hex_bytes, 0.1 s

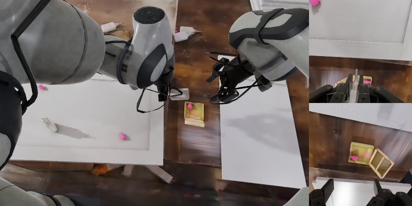R 228 717 434, -44 90 -3, 9 1 -100, 75. L 66 716 413, 18 98 1, -1 -1 100, 15. Camera 865, 4 88 47, 100 -4 0

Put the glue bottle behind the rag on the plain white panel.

7FE8037FC8007FA808261785800814800800800FFF
